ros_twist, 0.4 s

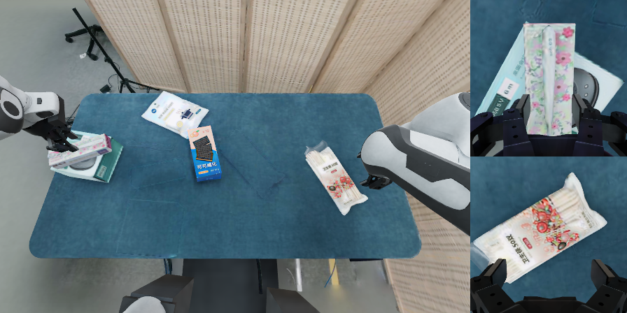R 518 -382 173, 0 0 -100, -100 2 0, 85. L 513 582 170, -1 -1 -100, -88 -47 1, 43. Camera 276 -4 766, 38 4 -92, 11 -99 0

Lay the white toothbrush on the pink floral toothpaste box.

right_twist: {linear: {x: 0.000, y: 0.000, z: 0.000}, angular: {x: 0.00, y: 0.00, z: 0.00}}
right_gripper: {position: 0.085}
left_twist: {linear: {x: 0.001, y: 0.001, z: 0.158}, angular: {x: 0.02, y: -0.01, z: 0.01}}
left_gripper: {position: 0.077}
